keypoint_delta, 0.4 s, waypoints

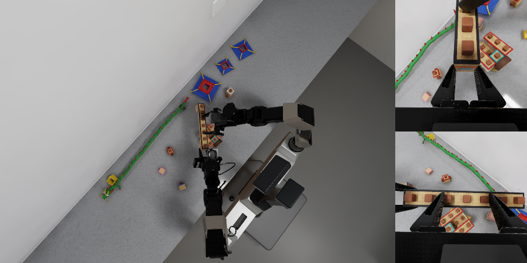R 29 1056 213, -86 51 -7, -7 1 100, 77. L 23 1101 98, -23 56 79, 95 29 7, 31. Camera 1303, 0 99 17, 100 0 0

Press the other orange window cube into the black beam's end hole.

R501496499495496539501496457 L501504498469491498527509502
